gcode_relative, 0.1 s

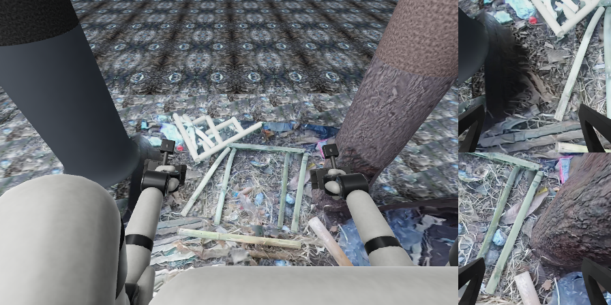R 577 -294 331, 71 -16 -69, 0 -97 22, 89. L 586 279 345, 74 14 -66, 0 -98 -21, 89. Base. Camera 65 59 968, 70 0 -72, 0 -100 0

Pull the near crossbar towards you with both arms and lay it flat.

T1 G91 G1 X0.0 Y0.0 Z-7.1
T2 G91 G1 X0.0 Y0.0 Z-7.1
